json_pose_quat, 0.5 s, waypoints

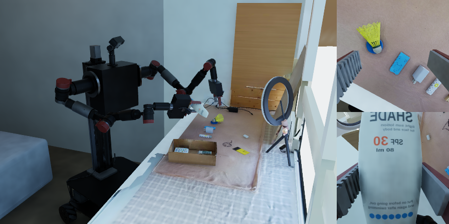R 675 77 299, 42 89 -15, -41 5 -91, 53. L 540 524 187, 12 17 -98, 81 -58 0, 70. Base. Head 28 46. Camera 1584 -1218 843, -61 71 -34, 76 65 0
{"right": {"position": [0.675, 0.077, 0.299], "rotation": [0.653, -0.690, 0.311, -0.012], "gripper": 0.053}, "left": {"position": [0.540, 0.524, 0.187], "rotation": [0.049, -0.884, -0.456, -0.092], "gripper": 0.070}, "base": [0.000, 0.000, 0.000], "head": [0.489, 0.801]}

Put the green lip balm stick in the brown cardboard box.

{"right": {"rotation": [0.654, -0.690, 0.311, -0.012], "gripper": 0.012}, "left": {"position": [0.540, 0.525, 0.187]}, "base": [0.004, 0.021, 0.050], "head": [0.488, 0.801]}
